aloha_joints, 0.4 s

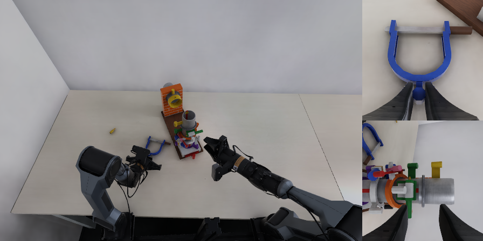R joints 31 69 -25 -19 -27 -68, 258 -49 230, 66 72 -23, 24 9 97, 34. L joints -23 103 -12 -6 -44 2, 292 207 23, 72 -18 -67, -25 -97 -1, 12. Camera -117 41 929, 57 2 -82, 3 -100 0
[-0.407, 1.795, -0.210, -0.106, -0.773, 0.032, 0.12, 0.545, 1.197, -0.437, -0.332, -0.477, -1.191, 0.34]

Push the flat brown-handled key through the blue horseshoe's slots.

[-0.353, 1.282, -0.137, -0.034, -0.434, -0.049, 0.00, 0.545, 1.197, -0.437, -0.332, -0.477, -1.191, 0.33]
